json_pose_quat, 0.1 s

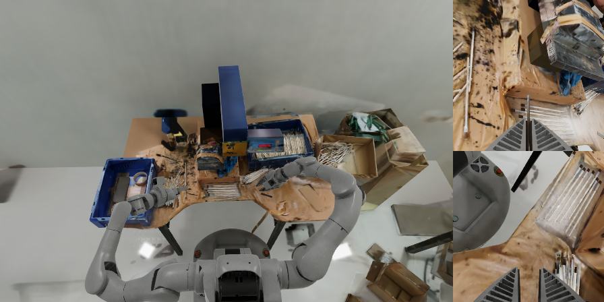R 528 -166 99, 11 44 -89, 75 55 37, 22. L 499 255 170, 55 -51 -66, -5 -81 59, 3. Camera -131 34 1445, 56 -1 -83, -2 -100 0
{"right": {"position": [0.528, -0.166, 0.099], "rotation": [0.044, -0.416, -0.878, -0.231], "gripper": 0.022}, "left": {"position": [0.499, 0.255, 0.170], "rotation": [0.303, 0.909, 0.066, 0.279], "gripper": 0.003}}

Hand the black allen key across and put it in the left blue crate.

{"right": {"position": [0.528, -0.170, 0.095], "rotation": [0.038, -0.461, -0.860, -0.216]}, "left": {"position": [0.500, 0.292, 0.169], "rotation": [0.285, 0.914, 0.064, 0.282], "gripper": 0.000}}
